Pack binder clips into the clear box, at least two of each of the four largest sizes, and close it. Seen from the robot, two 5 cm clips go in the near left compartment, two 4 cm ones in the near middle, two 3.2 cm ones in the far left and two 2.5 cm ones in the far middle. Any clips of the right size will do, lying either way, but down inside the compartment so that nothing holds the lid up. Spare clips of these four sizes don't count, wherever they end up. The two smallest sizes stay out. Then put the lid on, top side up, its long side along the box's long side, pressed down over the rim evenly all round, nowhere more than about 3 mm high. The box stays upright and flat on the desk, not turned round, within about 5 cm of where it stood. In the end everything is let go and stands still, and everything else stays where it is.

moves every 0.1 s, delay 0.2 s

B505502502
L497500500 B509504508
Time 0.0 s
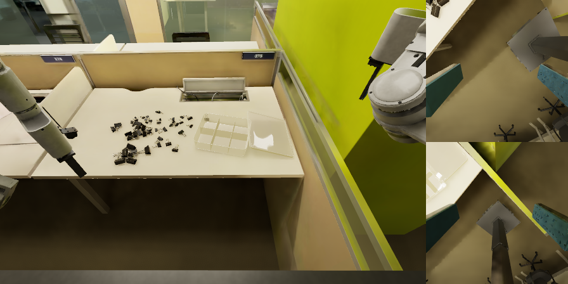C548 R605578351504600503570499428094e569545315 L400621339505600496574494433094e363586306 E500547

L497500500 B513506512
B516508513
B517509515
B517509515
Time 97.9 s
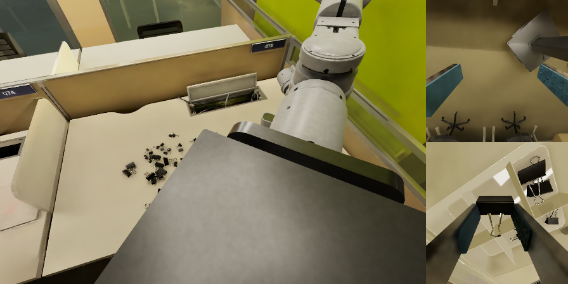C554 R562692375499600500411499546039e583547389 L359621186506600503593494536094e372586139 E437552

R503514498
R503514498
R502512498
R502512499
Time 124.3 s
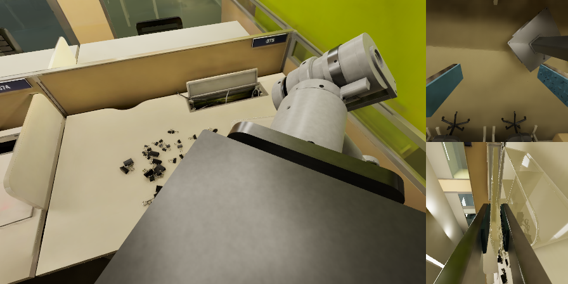C553 R599680380442512581509599491012e602619317 L364611190506600502593494536094e376578144 E437552

R508503496 L500493500
R509502495 L500493500
R508503495 L500496500
R505503497498500501490 L500496500
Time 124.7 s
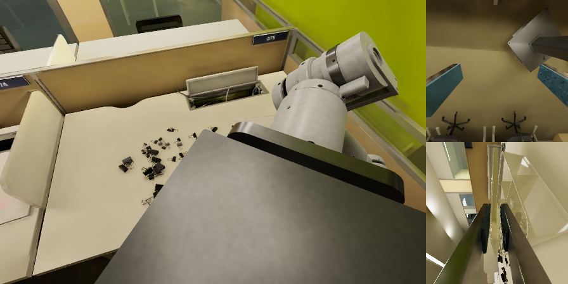C553 R599680381441512580508599492012e602621318 L362610191506600502593494536094e373578146 E437552

R503503498497499502490 L500495500
R502504497497499502490 L500496500
R501504498497500502490
R501504498496500502490 L500498500
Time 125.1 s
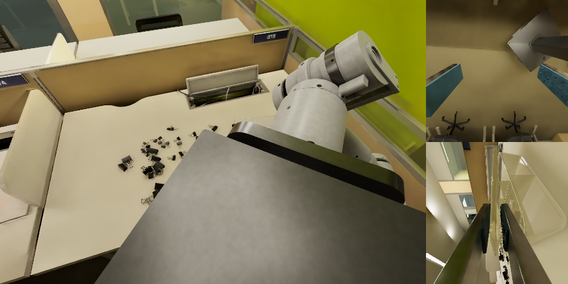C553 R601675374442513581506599488012e602615313 L360603189506600502593494535094e370572145 E437552

R501504497496500502490
R501503496
R501502496
R500501496
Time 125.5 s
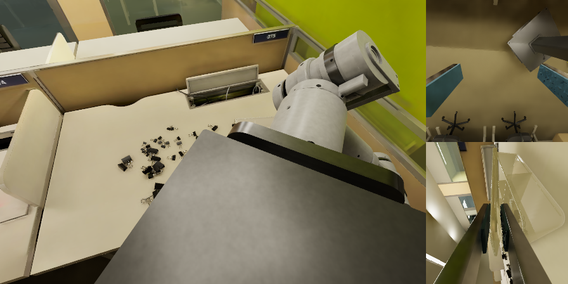C553 R602675374442514580502599484012e603614313 L360603189506600502593494535094e369572146 E437552

R500501496
R500502497500500500514
R500502499500500500512
R500501500500500500506
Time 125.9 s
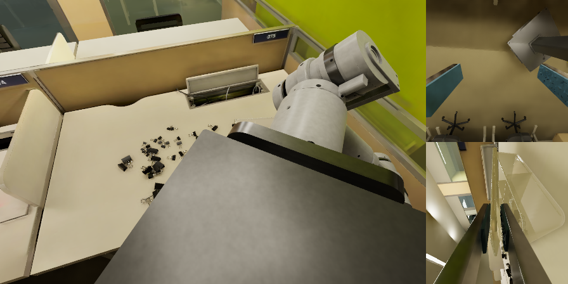C553 R602675373441515580503599484014e603614313 L360602189506600502593494535094e369571146 E437552

hold
hold
hold
R503500496
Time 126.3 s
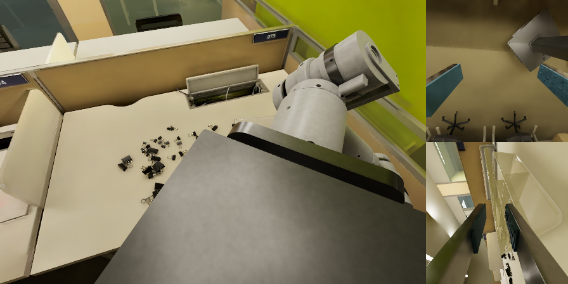C553 R602676372442515580503599483024e603614313 L360602189506600502593494535094e369571146 E437552

R506499492
R507499491
R507500491
R507499491
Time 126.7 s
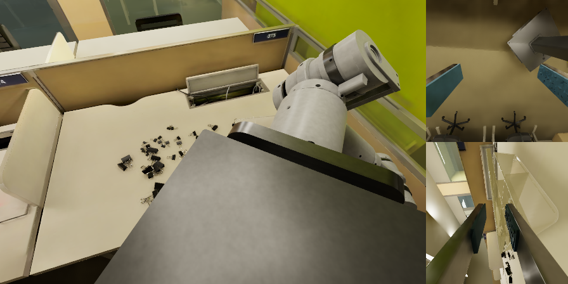C553 R603674370442515580503599483024e604614312 L360602189506600502593494535094e369571146 E437552

R508500491
R508496491500500500517
R507495490500500500517
R507493490500500500507 L500497499
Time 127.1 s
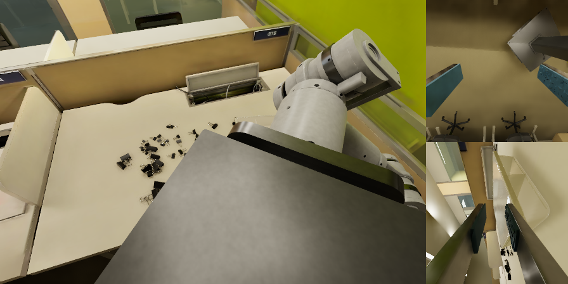C552 R606672372440515579504599484028e606613315 L361601191506600502593494536094e371571148 E437552

R507493491 L500497500
R506494492 L500498500
R504493492500500500520
R502492490500500500520
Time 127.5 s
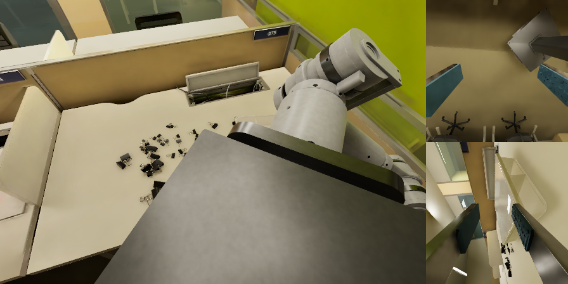C552 R609668368441516579504599484040e607611313 L361600191506600502593494536094e371570149 E437552

R501491490500500500510
R501489490e479522494
R501494494e478524497
R496494496e487512496
